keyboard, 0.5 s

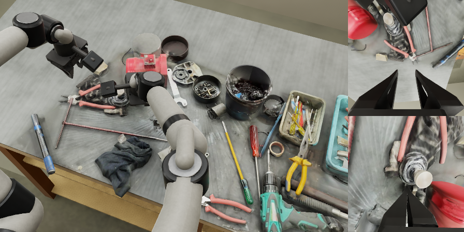R -126 928 617, -25 95 18, -16 -22 96, 0. L -290 811 642, 0 100 -1, -51 -1 -86, 41. Camera 947, 0 86 51, 100 0 0

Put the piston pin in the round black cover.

R> a1 r18 w1 z16
